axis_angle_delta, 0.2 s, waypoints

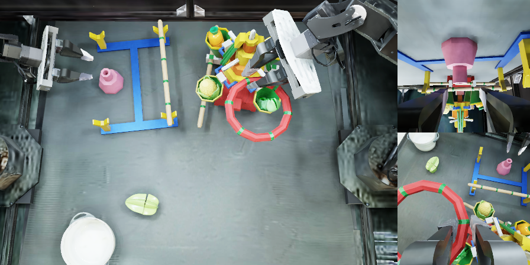R 113 -116 295, -14 56 -82, 95 30 5, 15. L 233 250 87, 2 -83 -56, 100 1 2, 39. Camera -151 -21 908, 26 0 -97, 0 -100 0

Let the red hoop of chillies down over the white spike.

right position: 3.3 -0.6 2.4; rotation: 0.18 -0.13 -0.97 6.8; gripper: 0.0
left position: -0.6 0.1 -0.8; rotation: 0.14 0.97 -0.19 2.0; gripper: 4.0
